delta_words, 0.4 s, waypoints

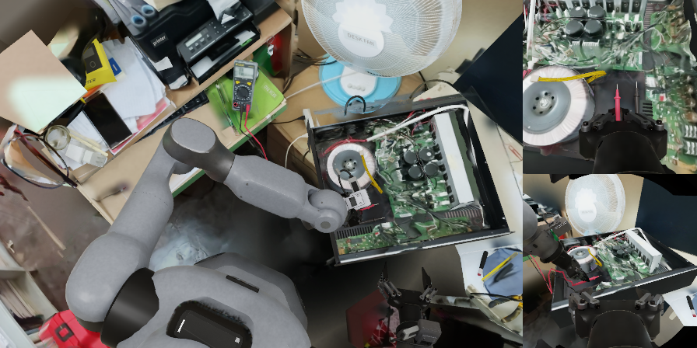R 356 1105 37, 15 58 80, 99 -4 -16, 90. L 287 1256 204, 47 87 14, 30 0 -95, 11. Camera 1255, 0 97 24, 100 0 0

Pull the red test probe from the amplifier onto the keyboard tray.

L left 15 up 86 near 3 tipnear 1 tipright 6 close 11
